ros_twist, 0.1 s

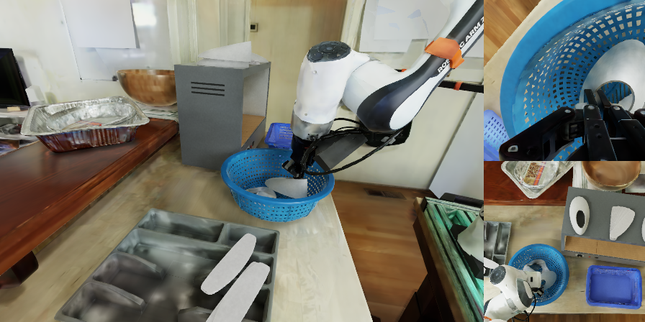R 475 20 80, 8 -35 -93, 48 83 -27, 4. Camera 403 608 401, 35 -83 -44, -92 -40 4

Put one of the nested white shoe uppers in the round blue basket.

twist: {linear: {x: 0.000, y: 0.000, z: 0.000}, angular: {x: 0.02, y: -0.02, z: 0.00}}
gripper: {position: 0.027}
